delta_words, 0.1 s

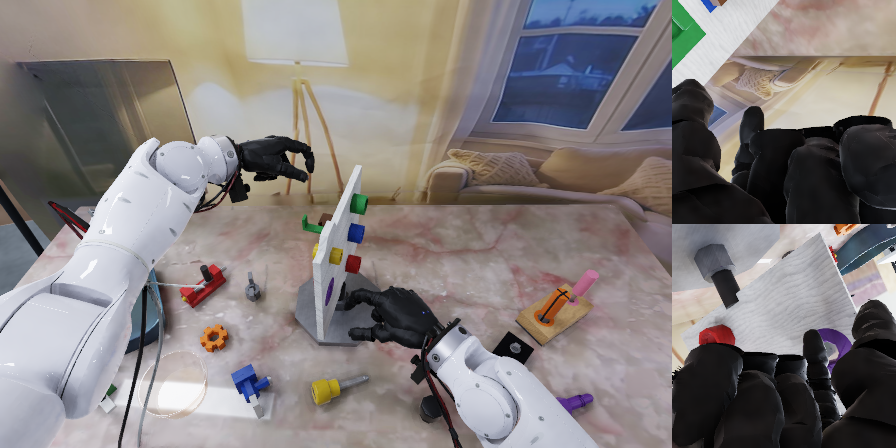R 31 561 328, -95 31 -8, 11 7 -99, 28, tips -17 -132 179, -14 -172 183, -18 -134 104, -4 -136 98, 14 -135 95. L -55 429 569, 95 18 -26, 21 23 95, 30, tips 7 135 195, 9 174 183, 1 131 108, 14 131 99, 30 132 94. Camera 720, 0 71 71, 100 0 0

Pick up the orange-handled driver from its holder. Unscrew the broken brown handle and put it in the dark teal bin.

R right 11 down 1 away 4 cw 1 tipright 4 open 19t493507503i494492503 L right 2 down 29 near 19 tipaway 6 cw 2 tipleft 3 open 23t488488504i492511505
